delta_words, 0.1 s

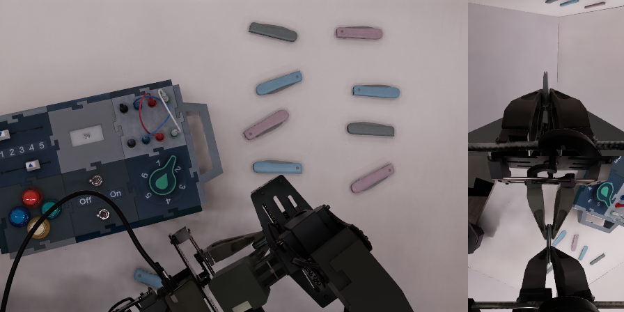R 134 622 -45, -1 100 2, -54 -3 84, 1. L 112 648 -59, 85 0 53, -53 1 85, 9. Camera 844, 11 99 9, 99 -11 0

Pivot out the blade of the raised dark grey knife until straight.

R right 3 up 7 away 2 tipaway 1 tipleft 1 close 1 L away 1 tipaway 0 close 9
